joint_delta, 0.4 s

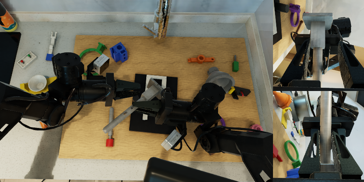R joints 38 131 -82 -58 66 -97, 355 105 163, -20 97 15, 18 -11 98, 16. L joints -12 99 -44 -52 -56 -70, 390 119 168, 33 -93 -17, 16 -13 98, 36. Camera 194 62 706, 34 10 -93, 27 -96 0

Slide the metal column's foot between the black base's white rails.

R502499499499500499484 L500501499500500500501
